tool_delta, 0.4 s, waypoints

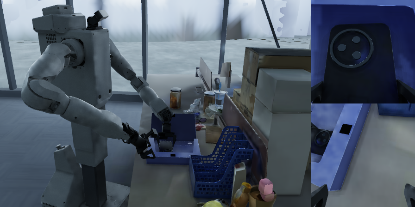R -24 740 1285, 60 72 36, 26 26 -93, 89. L 65 853 1530, -4 71 -70, -100 -1 5, 81. Base. Head 19 55. Camera 884, 0 34 94, 100 0 0

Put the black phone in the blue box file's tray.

R500500500500500500500 L499500513500500500490 B500500500
